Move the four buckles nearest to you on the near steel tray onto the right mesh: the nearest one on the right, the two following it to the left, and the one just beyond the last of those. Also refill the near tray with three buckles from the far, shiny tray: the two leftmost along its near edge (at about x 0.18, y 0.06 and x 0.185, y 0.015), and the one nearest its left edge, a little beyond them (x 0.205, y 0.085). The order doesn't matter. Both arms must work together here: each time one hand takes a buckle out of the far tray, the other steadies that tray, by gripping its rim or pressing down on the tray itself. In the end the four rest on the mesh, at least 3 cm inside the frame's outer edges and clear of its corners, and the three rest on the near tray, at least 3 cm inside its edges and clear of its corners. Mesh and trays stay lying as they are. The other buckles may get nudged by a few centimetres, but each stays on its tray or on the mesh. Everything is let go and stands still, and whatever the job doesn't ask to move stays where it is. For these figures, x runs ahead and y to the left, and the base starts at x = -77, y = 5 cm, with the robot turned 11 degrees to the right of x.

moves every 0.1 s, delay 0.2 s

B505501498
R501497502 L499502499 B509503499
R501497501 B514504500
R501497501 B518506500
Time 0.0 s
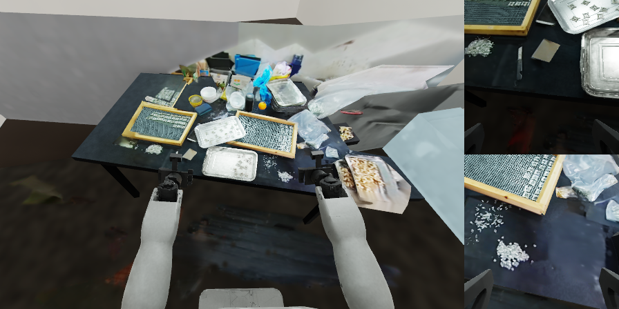C554 R588682365506561579599484504090e582651214 L440683361489561578599516501089e451652210 E500553

R501498501 B520506500
R501498501 B521506500
B521506500
B521507500
B522507500
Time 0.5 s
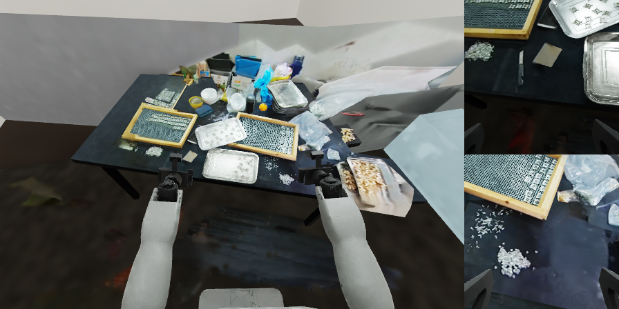C554 R586687363507561579599484503090e578657212 L438689361490561579599516500089e447657210 E500553

B522507500
B522507500
B521506500
B521506500
B521506500
